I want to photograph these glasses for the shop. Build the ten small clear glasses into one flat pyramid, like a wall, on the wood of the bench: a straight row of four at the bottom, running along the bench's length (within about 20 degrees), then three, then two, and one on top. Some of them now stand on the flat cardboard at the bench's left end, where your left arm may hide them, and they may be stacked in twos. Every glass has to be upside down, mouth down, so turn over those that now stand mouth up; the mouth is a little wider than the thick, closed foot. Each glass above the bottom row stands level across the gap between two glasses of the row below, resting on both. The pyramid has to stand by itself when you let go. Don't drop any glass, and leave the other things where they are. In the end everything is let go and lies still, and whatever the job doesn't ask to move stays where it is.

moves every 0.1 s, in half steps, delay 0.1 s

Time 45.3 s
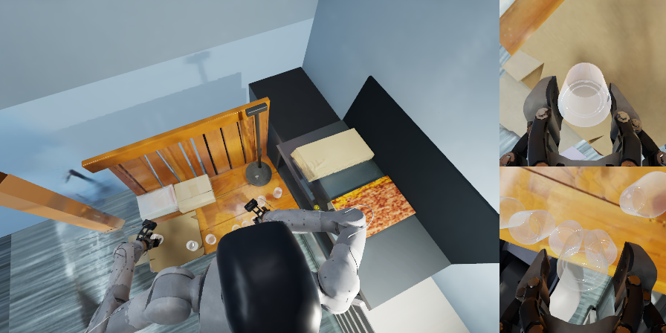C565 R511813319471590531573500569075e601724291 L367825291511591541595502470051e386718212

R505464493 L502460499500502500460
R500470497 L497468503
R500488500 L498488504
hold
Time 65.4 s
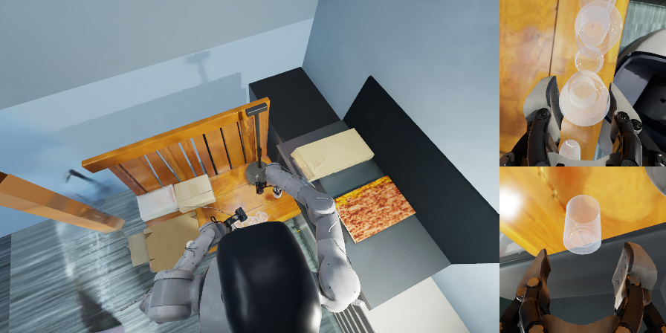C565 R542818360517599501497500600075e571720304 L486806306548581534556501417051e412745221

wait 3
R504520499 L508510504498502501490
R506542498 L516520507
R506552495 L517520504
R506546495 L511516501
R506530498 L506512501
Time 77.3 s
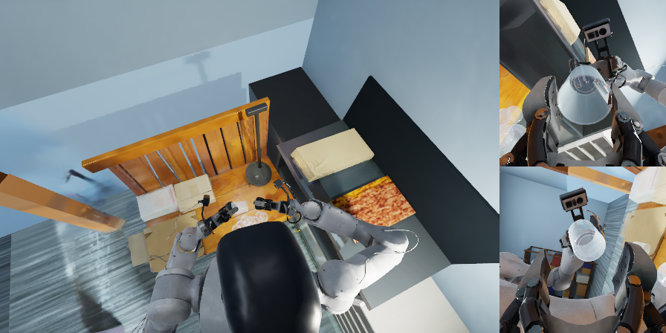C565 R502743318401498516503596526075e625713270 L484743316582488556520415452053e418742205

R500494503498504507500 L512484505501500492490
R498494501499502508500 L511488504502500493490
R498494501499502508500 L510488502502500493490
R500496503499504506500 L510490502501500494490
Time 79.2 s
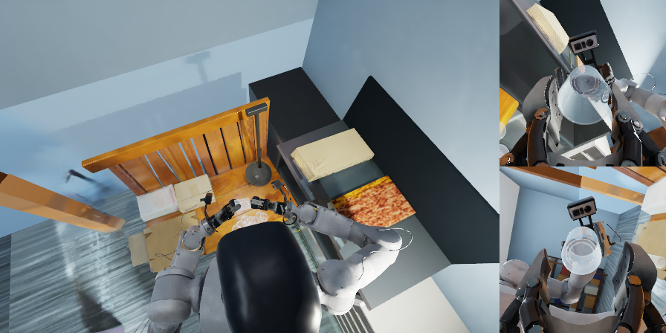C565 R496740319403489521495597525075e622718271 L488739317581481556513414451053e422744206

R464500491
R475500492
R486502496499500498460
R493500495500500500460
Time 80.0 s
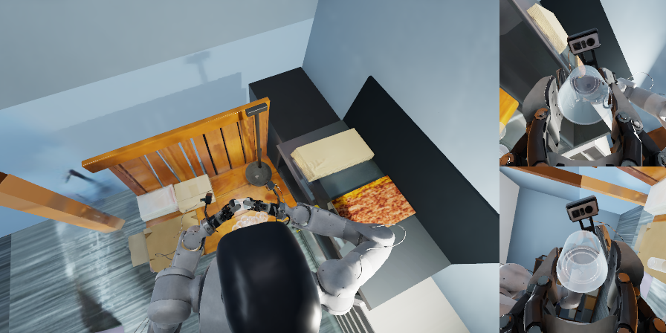C565 R490740318403489521494597525051e619720274 L488739317580480556513414451054e421744206

R517502502 L481500495500500500520
R536500506 L461504490
R549502512508492488490 L448522483497500515500
R549504512518486478490 L444538479497500528500
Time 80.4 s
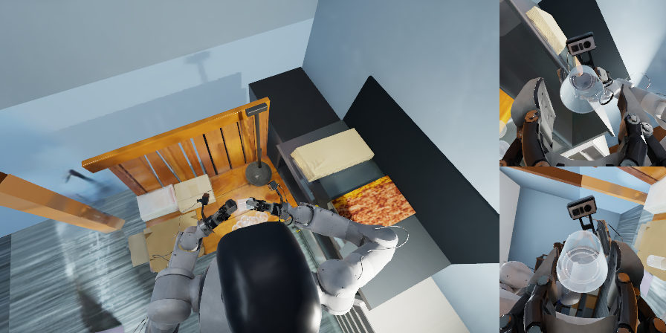C565 R494740318402490519495597525051e621718272 L483739316581480556513414451074e419743205

R549502519524486475490e520474484 L444544476498500533500
R547504516524486475490e516480485 L444548473498500533500
R530502514514494486490 L464532481499500521500
R527506511514494486490 L464536481499500521500
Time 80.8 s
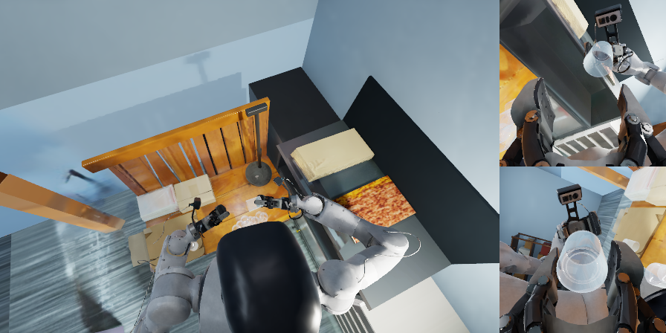C565 R504742320400504509507592538051e625713270 L473746311583497556529418452074e411736200

R535514505519488479490 L457546476499500527500
R530508512516492485490 L462538482496500521500
R527512511516492485490 L464536481498500520500
R531524506519486479490 L454546476499500527500
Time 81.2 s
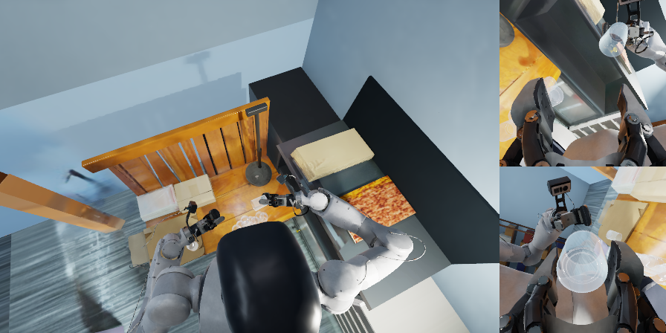C565 R510745321401515503515586549051e626711269 L467753308583509556541422452074e408732197

R525516508513492484490 L464538481496500521500
R518520506513492484490 L464538481496500521500
R518534500519488479490 L456548474499500527500
R514522504514492486490 L464538481498500520500
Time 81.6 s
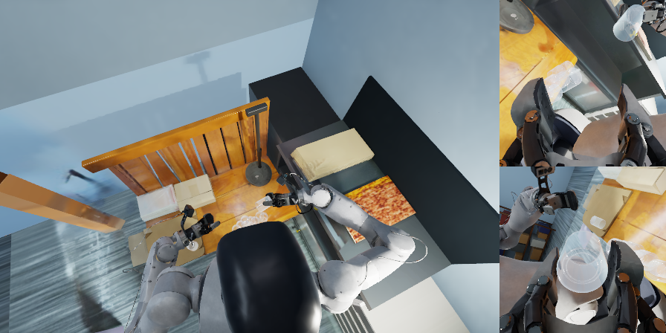C565 R515750321404529497521578559051e627709269 L459761303580523555553429453074e407728193

R507526502514490486490 L464538481498500520500
R506538498519486479490 L456548474499500527500
R503528497511490486490 L464538481498500520500
R497528497511490486490 L464538481498500520500
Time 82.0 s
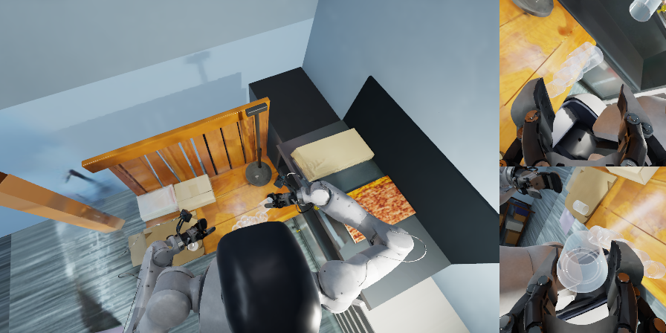C565 R517757321409541494525567569051e626709271 L453768299576535555562438453074e407725190

R496540495519488479490 L454550476497500528500
R495526497513490484490 L464538481498498520500
R492524494511490486490 L464536481498498520500e494482489
R491538495519486479490e487516513 L454548476497500525500e493478488
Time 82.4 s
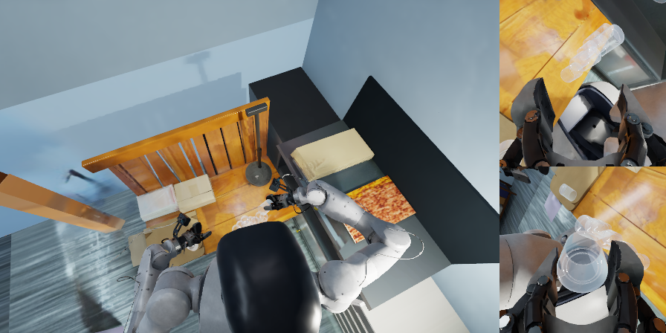C565 R517763320415552492528557578051e624710273 L446776295570546555571448453074e408724187

R490528490514490486490e489516509 L464538478497500518500
R485524491513490487490 L465538479498500520500
R486536493518486480490 L457550476499500527500
R485524491511490486490 L465538479497498518500e494484492
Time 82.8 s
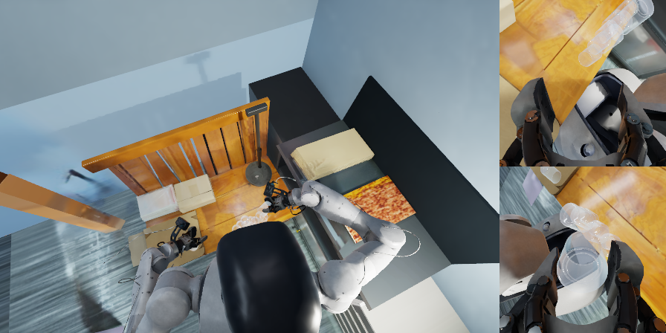C565 R515771320424564492528543586051e622712276 L439784291562557554578459453074e408721185

R485524491511490486490 L465536479497498518500e486480493
R486534493519486479490 L457550473496502527500
R484524490514488486490 L468540477497500518500
R484524490511490486490 L469540478498498520500
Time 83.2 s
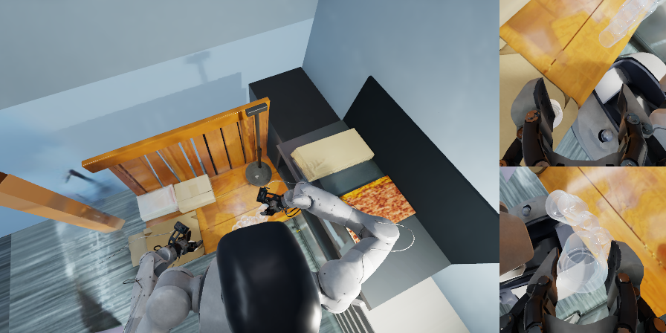C565 R513777318433574494525531592051e618713280 L432792287553566553583471453074e407719184

R484536493516488479490 L458552475497500525500e499490493
R482524491514488486490 L469540478497500518500e492488496
R484520490513490487490 L475536479496500517500
R488524495513490484490 L474538480498500520500
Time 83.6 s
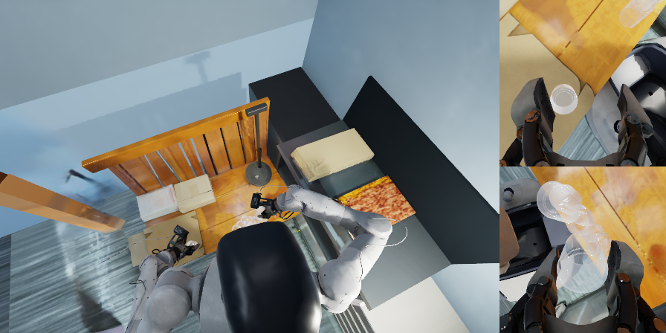C565 R511782317442582497521518596051e614715284 L426800284543573553587483453074e408718182

R484522490511488486490 L474538480498500517500
R489514496508494491490e484514508 L483526486498500510500
R491514495506494492490e487514506 L486522489498500510500
R492514496506494492490 L485522491499500511500
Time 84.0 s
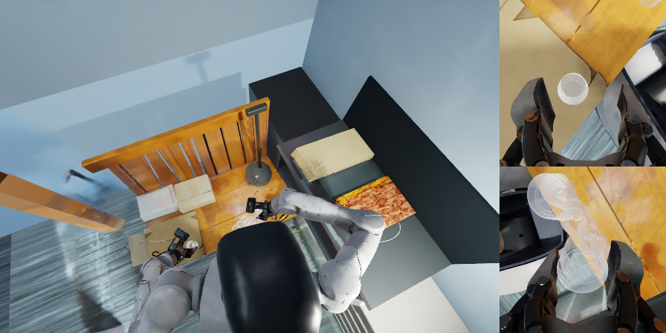C565 R509786316450587500517509598051e611717287 L422806281535578552588492453074e409718182

R492512496508494494490 L488520492499500511500
R493512498506496495490 L489516493499500508500
R495510497503496495490 L492514494498500507500
R495508497503498495490 L489514493498498507500
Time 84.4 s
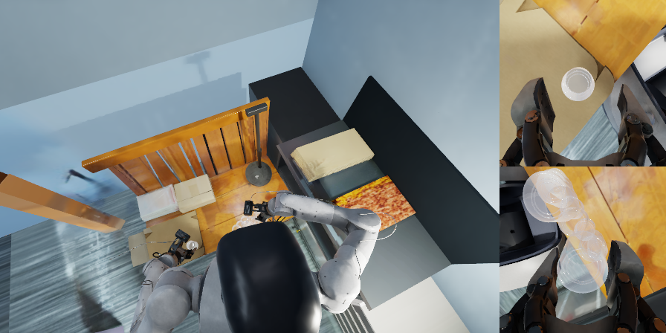C565 R508789316454589502514504599051e608718289 L420809280530580552588497453074e410718182

R497508500503498495490 L491512495
R496506498505496496490 L492512494499500506500
R496506501505496496490 L491512495498500507500
R497504500 L495510494
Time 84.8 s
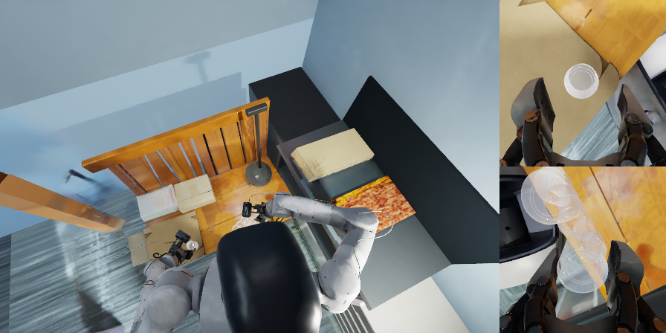C565 R507790316457590504512502599051e607719290 L419811280527581552588500453074e410718182

L495506497
L495504497
L496504498
L496504498
L496504495
L496504495
L496504495
L495502497
L495502497
L495502497
L495502497
L495502497
L496502498
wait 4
R492510499 L498524504
R482520497 L498544510
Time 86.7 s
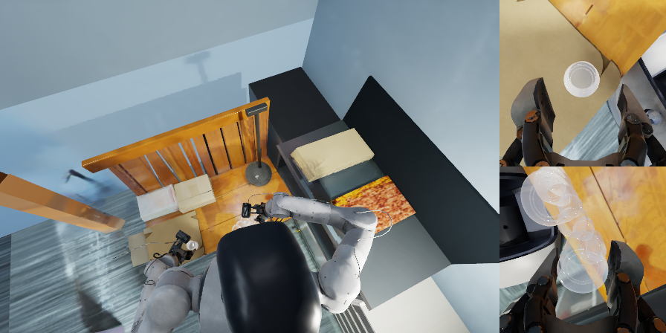C565 R506791316458590504511500599051e606719290 L418812280526582551589501454074e410719182

R482522494 L506552513
R491518495 L507546515
R496512498 L508530509
R499508498 L508522506
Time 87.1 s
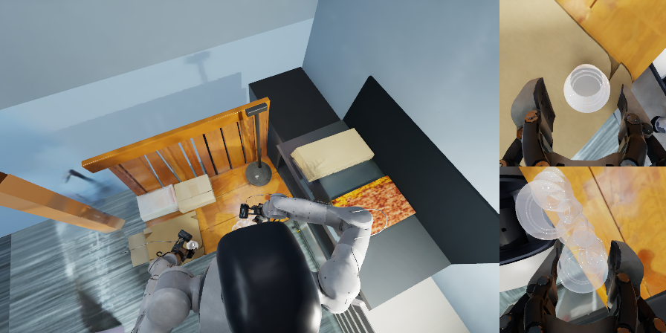C565 R504794315458590504511500599051e603721291 L418821282525582551589501454074e410724186

R499508498 L508520506
R499504498500500500526 L507512505502500499460
R499502496500500500526 L504504502502500499460
R500500497500500500522 L504502499500502500460
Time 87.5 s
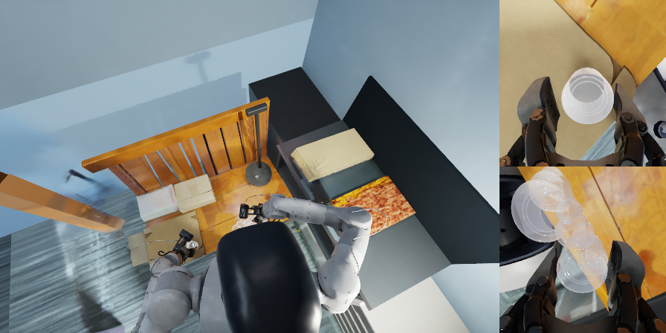C565 R504795316458590505511500599062e603721291 L418824283526582552589502454057e411726188

R499500496500500500505 L504502499500502500460
R503482497 L506482501500500500460
R506462495 L504462499500500500460
R503470500 L503468503
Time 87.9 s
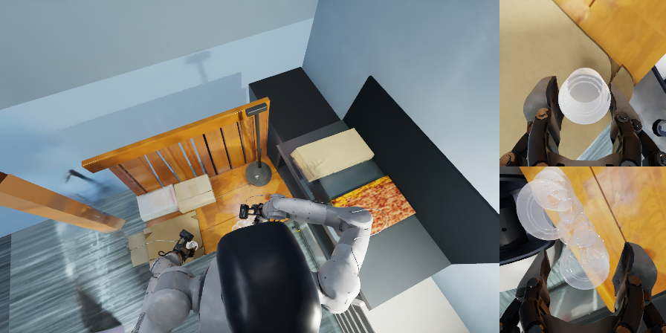C565 R504793315458591505512500599075e603720291 L419822282525582551588502453050e411726187

R500488503 L500488503
hold
hold
R504478499 L515466506502514499490
R510456500 L528432508502528499490
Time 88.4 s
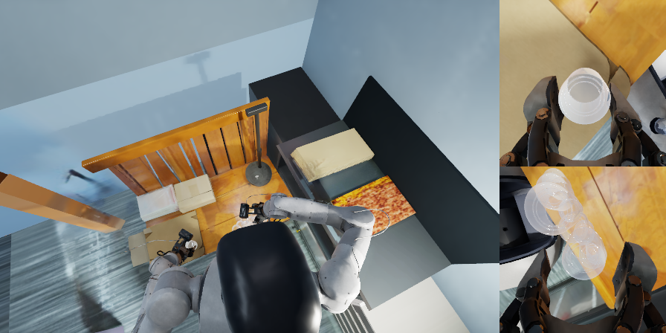C565 R505790315458591505512500599075e604719291 L419819282526582551588502452050e410724186

R508452504 L537424516503528500490
R508458504 L542436517500524500490
R510462502 L548442518500522500490
R507476502 L530462514503514500490
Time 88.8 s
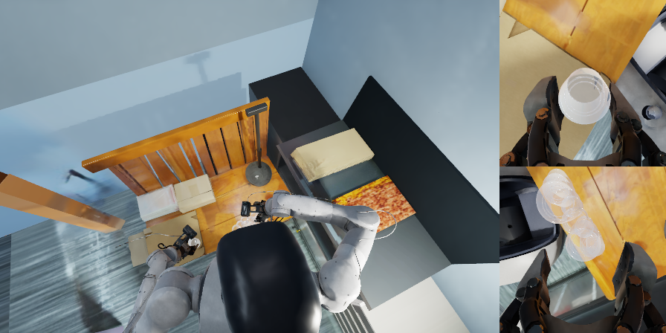C565 R507782315458591505512500599075e607716291 L426806285535582545577501437050e404720187

R512466505 L546454519502518499490
R521448504 L569438524500528500490
R523444512 L579432533504530499490
R522456511 L568448527503526497490e460500546
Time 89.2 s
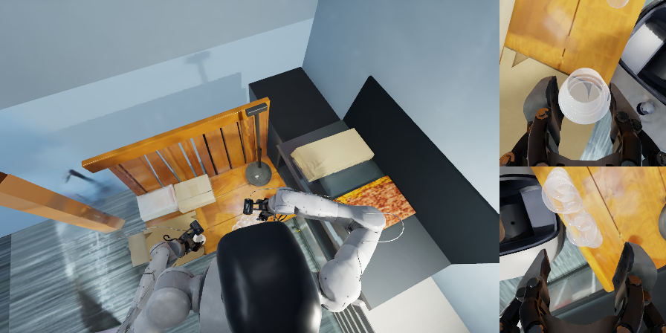C565 R510774316458591504512501599075e610712290 L436796288541582539567501426050e400719191

R522462511 L563456521502524499490e458500550
R514476507 L540472514503514500490
R515476509 L543472514502514499490
R521470506 L554466515499518498490
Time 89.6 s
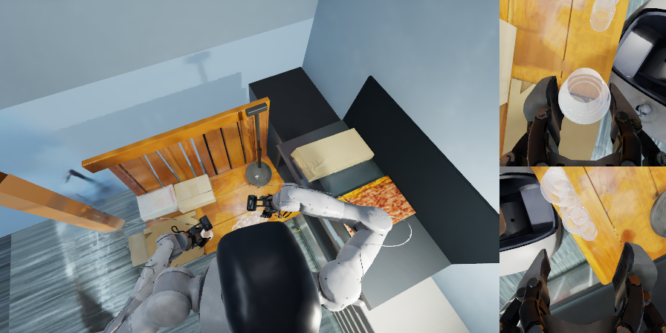C565 R514768318458591505512500599075e613709288 L446789292546582534557502418050e394720199

R526464513 L566456524502524499490
R516478507 L544472516502516499490e480506545
R520482509 L544474516502516499490e482508548
R527480511 L555470517502518499490
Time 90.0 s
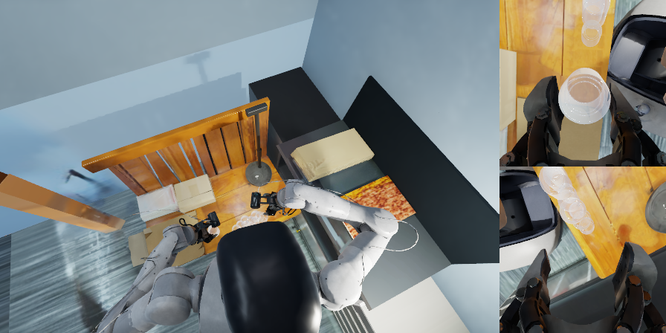C565 R518763319458591505512500599075e616706286 L456782295550582527546501411050e391723209

R534476519 L566462524503522497490
R523486512 L544474516502514499490
R523486512 L545476517503514500490
R530484514 L558474517500520500490
